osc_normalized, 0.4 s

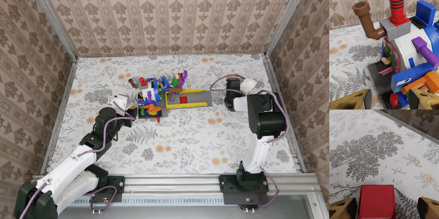R 439 -394 41, 56 -66 -50, -75 -66 4, 57. L 292 175 181, 87 -33 -35, -35 -94 2, 35. Camera -158 1 948, 49 3 -87, 0 -100 -3

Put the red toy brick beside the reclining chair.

[0.014, -0.018, -0.015, -0.008, 0.004, 0.007, -0.24, 0.000, 0.000, 0.000, 0.000, 0.000, 0.000, 0.26]
